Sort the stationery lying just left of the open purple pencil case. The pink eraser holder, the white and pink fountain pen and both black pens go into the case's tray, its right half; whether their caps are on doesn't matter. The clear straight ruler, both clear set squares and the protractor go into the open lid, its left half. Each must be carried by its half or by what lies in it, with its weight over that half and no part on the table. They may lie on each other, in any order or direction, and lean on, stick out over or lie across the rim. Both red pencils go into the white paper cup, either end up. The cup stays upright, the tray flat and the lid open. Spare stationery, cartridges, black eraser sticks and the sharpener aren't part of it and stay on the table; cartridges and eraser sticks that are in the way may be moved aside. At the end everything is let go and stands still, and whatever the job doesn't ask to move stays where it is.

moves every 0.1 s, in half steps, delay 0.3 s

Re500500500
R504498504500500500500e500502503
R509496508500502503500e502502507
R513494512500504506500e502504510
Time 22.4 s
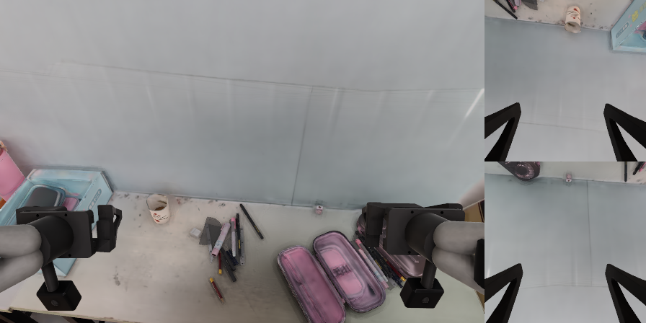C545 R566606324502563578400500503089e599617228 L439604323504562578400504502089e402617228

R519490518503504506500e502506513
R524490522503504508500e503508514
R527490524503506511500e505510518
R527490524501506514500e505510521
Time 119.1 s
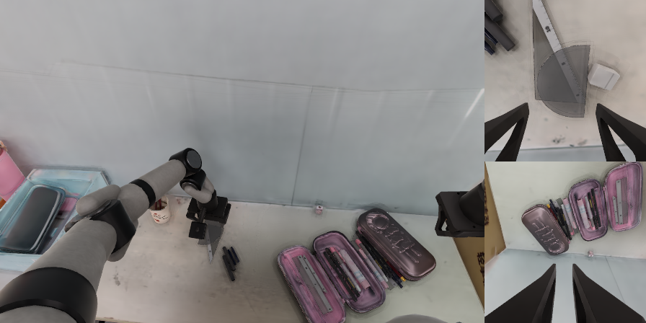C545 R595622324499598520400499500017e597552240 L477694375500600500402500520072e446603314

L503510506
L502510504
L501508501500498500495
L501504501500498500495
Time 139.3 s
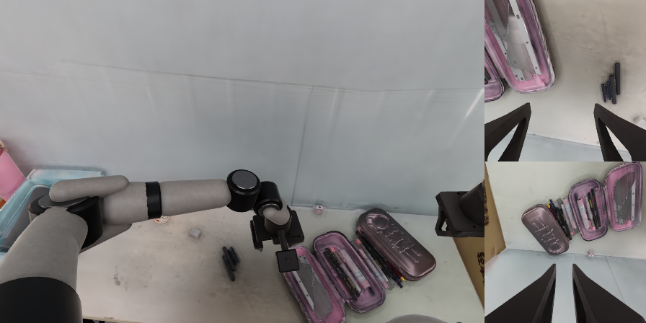C545 R595622324499598520400499500017e597552240 L517664341500600500400500490068e437589310

L505496494e504490501
L505494494
L501496496
hold
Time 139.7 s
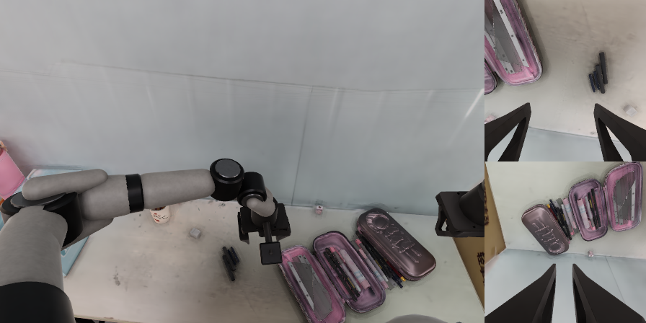C545 R595622324499598520400499500017e597552240 L514662342500600500400500491068e434586308

hold
hold
hold
hold
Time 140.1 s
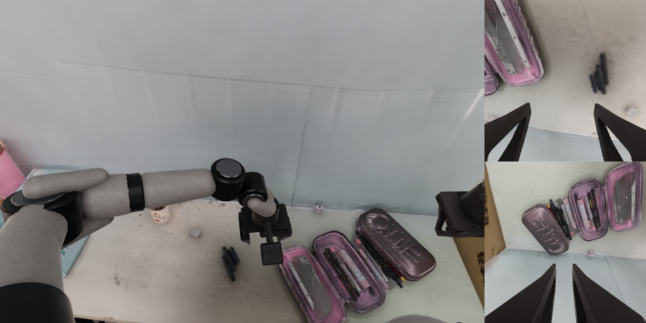C545 R595622324499598520400499500017e597552240 L514662342501600500400501491068e434585308

hold
hold
hold
hold
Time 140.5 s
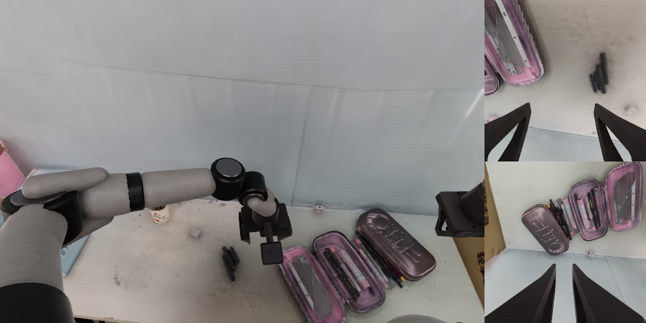C545 R595622324499598520400499500017e597552240 L514662342501600500400501491068e434585308

hold
hold
hold
hold
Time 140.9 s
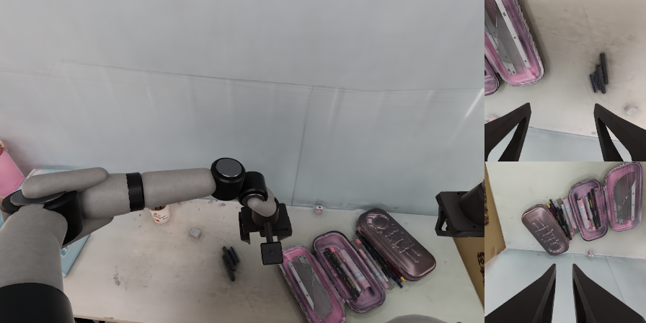C545 R595622324499598520400499500017e597552240 L514662342501600500400501491068e434585308

hold
hold
hold
hold
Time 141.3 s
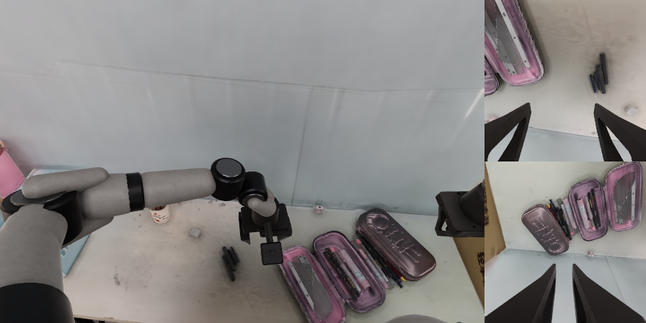C545 R595622324499598520400499500017e597552240 L514662342500600500400500491068e434585308

done
